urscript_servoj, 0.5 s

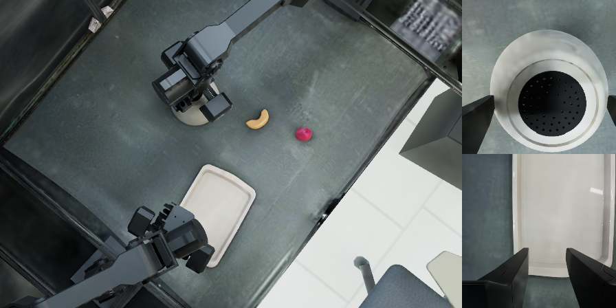R joints -20 61 46 -60 -8 -32, 63 -274 121, -1 30 -96, 99 15 3, 28. L joints -16 133 128 -75 1 1, -113 -6 124, -6 -16 -98, -97 24 2, 83. Camera 133 -168 1410, -7 8 -99, 78 63 0
servoj([-0.3529, 1.0565, 0.8002, -1.0465, -0.1309, -0.5576]) # right
rq_move(171) # right
servoj([-0.2745, 2.3225, 2.2359, -1.3128, 0.0233, 0.0102]) # left
rq_move(9) # left

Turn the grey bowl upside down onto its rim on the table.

servoj([-0.3488, 1.0816, 0.8148, -1.0679, -0.1057, -0.5617]) # right
rq_move(172) # right
servoj([-0.2752, 2.3315, 2.2105, -1.2912, 0.0251, 0.0102]) # left
rq_move(5) # left
